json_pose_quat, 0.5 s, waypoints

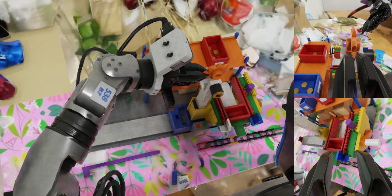R 194 -209 146, 66 58 -48, 22 -76 -61, 29. L 267 -29 222, -5 -96 -28, -100 5 0, 6. Camera 20 194 715, 40 -21 -89, -28 -95 10
{"right": {"position": [0.194, -0.209, 0.146], "rotation": [0.345, -0.861, 0.024, -0.373], "gripper": 0.029}, "left": {"position": [0.267, -0.029, 0.222], "rotation": [0.435, 0.550, -0.579, 0.416], "gripper": 0.006}}

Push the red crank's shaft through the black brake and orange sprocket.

{"right": {"position": [0.195, -0.241, 0.138], "rotation": [0.283, -0.890, 0.096, -0.343], "gripper": 0.030}, "left": {"position": [0.267, -0.029, 0.223], "rotation": [0.436, 0.548, -0.580, 0.416], "gripper": 0.000}}
